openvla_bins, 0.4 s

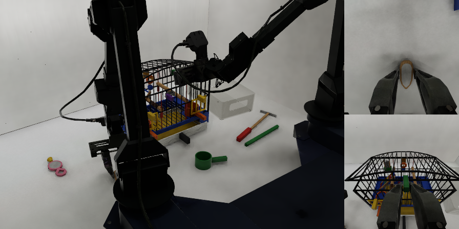R 21 -124 1080, -54 -9 84, 82 -30 50, 12. L -150 165 1012, 1 88 48, 94 -16 29, 29. Camera 668, 0 -87 -50

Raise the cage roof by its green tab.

117 87 122 129 127 129 0 128 131 130 128 128 128 0
